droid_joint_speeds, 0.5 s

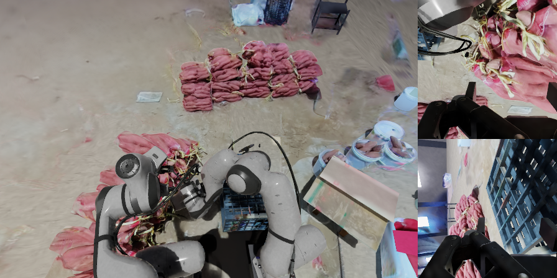R joints 20 46 35 -119 -80 80 70, 437 -24 411, 50 -81 -31, -21 24 -95, 71. L joints 4 -62 8 -161 3 125 7, 343 283 740, 45 -1 -90, 0 100 -1, 89. Camera -93 77 1508, 61 -3 -79, -7 -100 -1

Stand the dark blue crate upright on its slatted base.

[0.35, 0.48, -0.21, 0.52, -0.09, -0.24, 0.04, 0.20, 0.00, 0.00, 0.00, 0.00, 0.00, 0.00, 0.00, 0.00]
